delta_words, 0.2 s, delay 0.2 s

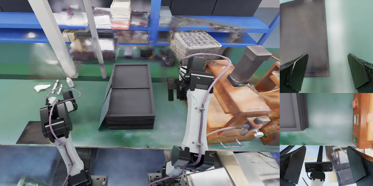R 203 529 426, 2 83 56, 100 -2 0, 87. L -552 824 490, -89 46 -3, 7 18 98, 86. Camera 865, 1 75 66, 100 -1 0

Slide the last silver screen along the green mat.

R right 0 tipaway 0 L left 9 down 20 near 14 tipnear 1 ccw 3 tipleft 2 open 1
